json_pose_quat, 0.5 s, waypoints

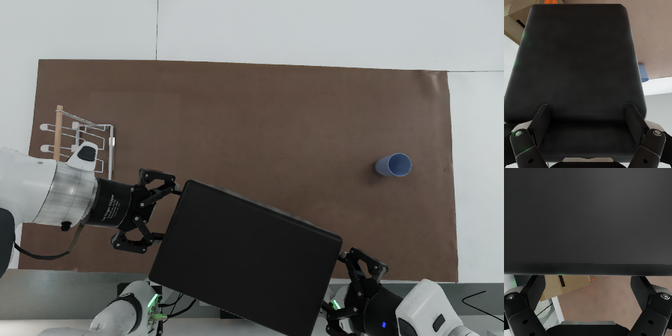R 266 -159 399, 16 47 -87, 94 -33 -1, 88. L 377 132 395, -22 -65 -72, 94 -34 1, 88. Camera 434 -13 878, 9 0 -100, 2 -100 0
{"right": {"position": [0.266, -0.159, 0.399], "rotation": [0.150, -0.788, -0.560, -0.206], "gripper": 0.088}, "left": {"position": [0.377, 0.132, 0.395], "rotation": [0.220, 0.761, 0.532, -0.301], "gripper": 0.088}}

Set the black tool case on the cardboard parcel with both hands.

{"right": {"position": [0.229, -0.147, 0.427], "rotation": [0.174, -0.760, -0.576, -0.246]}, "left": {"position": [0.305, 0.104, 0.418], "rotation": [0.240, 0.741, 0.540, -0.318]}}
